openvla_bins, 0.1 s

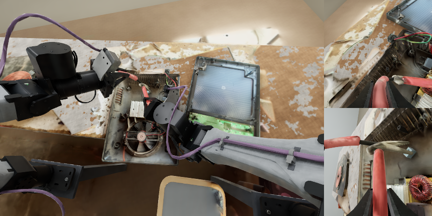R -52 -25 477, -57 -52 64, 60 28 75, 14. L -127 -115 444, 71 -34 61, 55 81 -19, 13. Camera 513, -7 -37 -93

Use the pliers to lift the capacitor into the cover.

128 128 128 128 128 128 0 128 128 129 128 128 128 0
